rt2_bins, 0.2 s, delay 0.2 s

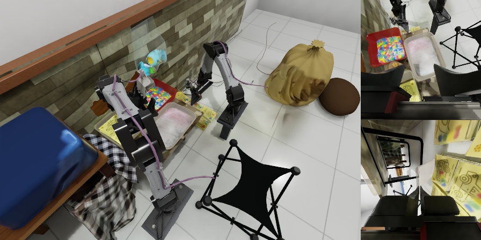R 289 -332 130, 32 85 -42, 4 -46 -89, 2. L 271 60 463, -27 -80 -53, -95 32 -1, 86. Camera -129 400 1032, 35 -50 -79, -82 -57 -1

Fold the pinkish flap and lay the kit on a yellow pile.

0 127 124 127 108 130 125 255 128 128 128 128 128 128 1
